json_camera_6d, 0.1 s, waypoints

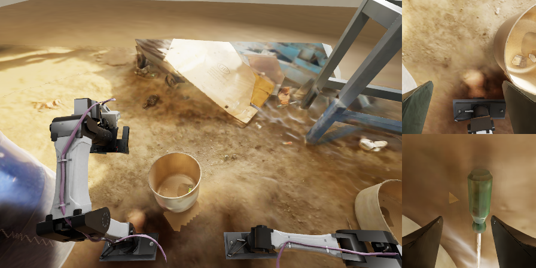R 732 590 645, 8 85 52, -97 -7 25, 59. L -343 68 646, -2 21 98, 100 1 2, 87. Camera 923, 2 -66 -75
{"right": {"position": [0.732, 0.590, 0.645], "rotation": [-0.245, 0.526, -0.815, -0.967, -0.066, 0.248], "gripper": 0.059}, "left": {"position": [-0.343, 0.068, 0.646], "rotation": [0.004, -0.978, 0.210, 1.000, 0.009, 0.020], "gripper": 0.087}}

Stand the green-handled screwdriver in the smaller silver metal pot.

{"right": {"position": [0.731, 0.598, 0.652], "rotation": [-0.234, 0.522, -0.820, -0.969, -0.060, 0.239], "gripper": 0.060}, "left": {"position": [-0.343, 0.067, 0.646], "rotation": [0.004, -0.978, 0.209, 1.000, 0.009, 0.020], "gripper": 0.087}}
